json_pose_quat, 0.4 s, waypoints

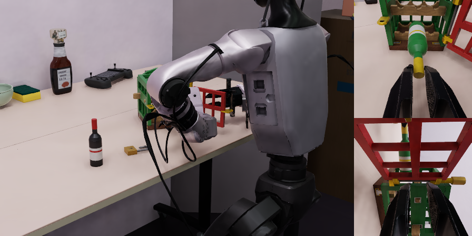R 239 -33 77, 35 94 -2, 0 2 100, 19. L 217 105 53, 85 -47 -25, -48 -88 0, 12. Camera -585 954 466, 66 -68 -32, -72 -69 0
{"right": {"position": [0.239, -0.033, 0.077], "rotation": [0.128, 0.124, 0.703, 0.688], "gripper": 0.019}, "left": {"position": [0.217, 0.105, 0.053], "rotation": [0.153, 0.766, -0.197, 0.592], "gripper": 0.012}}

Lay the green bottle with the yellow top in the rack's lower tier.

{"left": {"position": [0.267, 0.077, 0.054], "rotation": [0.148, 0.777, -0.202, 0.577], "gripper": 0.000}}
